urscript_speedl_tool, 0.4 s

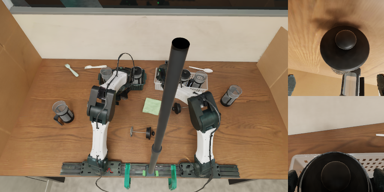R 160 832 696, 16 46 87, 98 -1 -18, 85. L -205 885 538, -62 79 2, 17 16 -97, 91. Camera 979, 1 85 53, 100 -1 0

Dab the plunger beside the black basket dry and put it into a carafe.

speedl(in_tool([0.075, 0.031, -0.125, 0.08, -0.04, -0.13]), a=5) # right
rq_move(16) # right
speedl(in_tool([0.053, 0.013, 0.091, -0.01, -0.01, -0.01]), a=5) # left
rq_move(0) # left
